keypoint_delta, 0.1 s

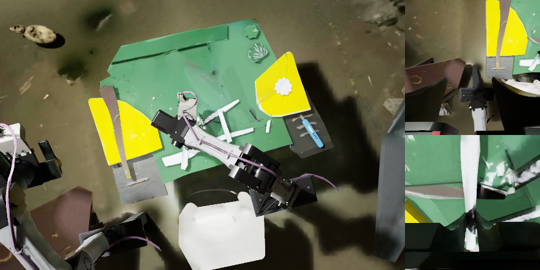R -67 1195 101, 1 98 21, 100 0 -4, 17. L -434 893 1, -12 88 46, 97 0 25, 86. Camera 1210, -1 100 9, 100 1 0

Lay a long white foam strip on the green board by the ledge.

R500495500503501500494501501 L500500500505500501496501498
